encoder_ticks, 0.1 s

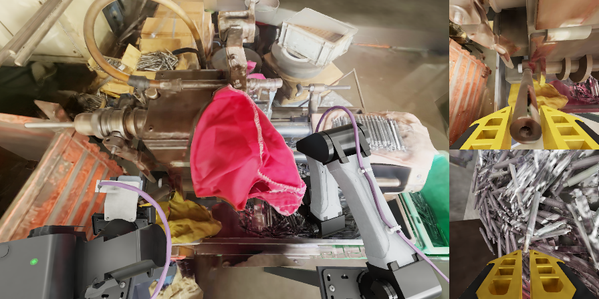R joints 17 168 33 85 -3 67, 284 -211 -227, 60 24 -76, -54 -57 -61, 4. L joints -73 54 28 -51 -41 -66, 149 191 82, 67 3 -74, -2 -100 -6, 26. Camera 48 1 539, 48 1 -88, 1 -100 -1
2243,3964,2425,3021,2014,2811,4,1217,2666,2370,1469,1586,1299,26

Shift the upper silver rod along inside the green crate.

2256,3965,2416,3045,1911,2814,0,1217,2666,2370,1469,1586,1299,0
